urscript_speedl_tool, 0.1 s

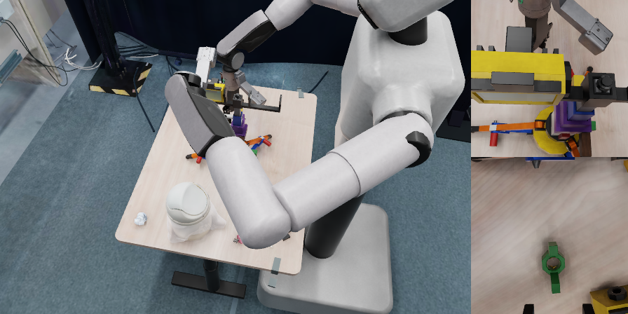R -5 1046 968, 3 99 -11, -71 -6 -70, 38. L -57 777 690, 16 88 45, 98 -9 -17, 40. Camera 1121, 0 80 60, 100 0 0

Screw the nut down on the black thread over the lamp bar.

speedl(in_tool([-0.008, -0.008, 0.026, 0.28, -0.55, -0.34]), a=5) # right
rq_move(114) # right
speedl(in_tool([0.000, 0.000, 0.000, 0.00, 0.00, 0.00]), a=5) # left
rq_move(109) # left
